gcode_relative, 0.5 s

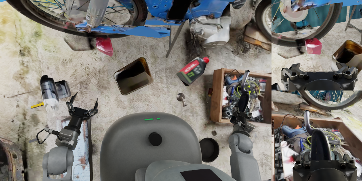R 255 -604 128, 64 -55 -53, -43 -84 33, 54. L 310 331 255, 79 -23 -56, -28 -96 0, 97. Camera 298 201 1021, 5 -13 -99, 0 -99 13

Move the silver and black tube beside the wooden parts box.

T1 G91 G1 X-0.4 Y0.2 Z-4.2 A0.0 B-0.1 C-0.1 S13.8
